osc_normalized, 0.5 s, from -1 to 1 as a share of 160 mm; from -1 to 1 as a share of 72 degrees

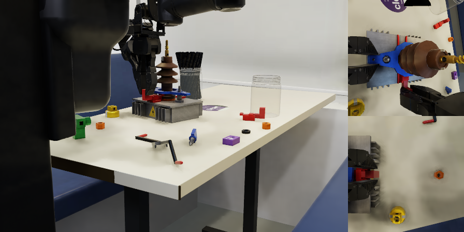R 398 96 99, -4 0 -100, 26 97 0, 24. L 512 170 100, -16 -55 -82, -96 28 0, 20. Camera -680 -699 297, 83 53 -21, 54 -84 0

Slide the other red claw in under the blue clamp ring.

[0.002, -0.045, 0.165, 0.022, 0.001, -0.039, 0.52, 0.000, 0.000, 0.000, 0.000, 0.000, 0.000, 0.85]
